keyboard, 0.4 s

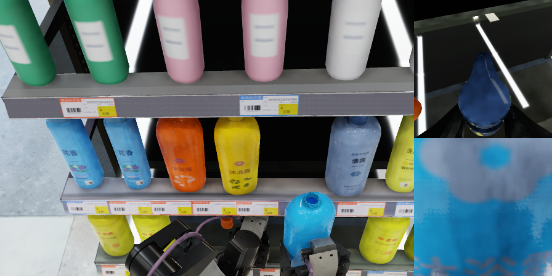R 126 840 454, -18 0 98, 98 -1 18, 84. L 40 1027 588, 36 44 82, 92 1 -40, 32. Camera 1077, -6 74 67, 100 8 0

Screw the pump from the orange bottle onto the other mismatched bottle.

R> a3 f1 q3 x40 L> a22 r57 s67 k1 q1 j2 x32
